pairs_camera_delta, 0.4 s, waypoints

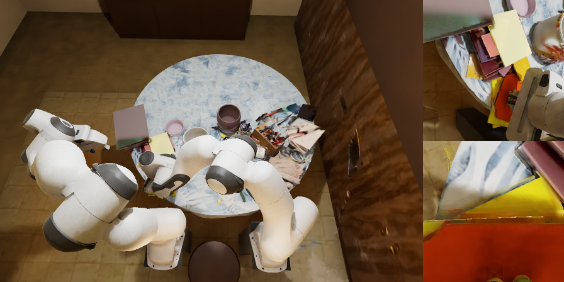R -278 200 1232, -1 45 89, 44 -80 41, 10. L -490 35 1008, 47 41 78, 88 -18 -43, 78. Camera 1221, 0 -46 -89

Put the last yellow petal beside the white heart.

R: position x=+1 y=+3 z=+1 rotation rx=-0.7 ry=+0.2 rz=-0.3 grip=-5
